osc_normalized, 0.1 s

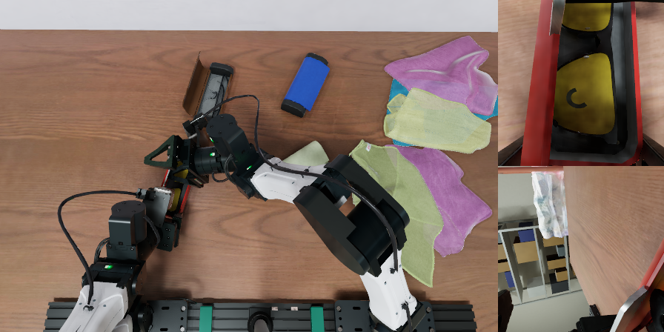R 306 212 108, -2 96 -28, -3 -28 -96, 91. L 220 217 25, 62 -15 -77, -24 -97 0, 64. Camera 60 33 796, 34 -1 -94, 0 -100 1

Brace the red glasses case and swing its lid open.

[0.001, 0.013, -0.004, 0.000, 0.000, 0.000, -1.00, 0.000, 0.000, 0.000, 0.000, 0.000, 0.000, -0.17]
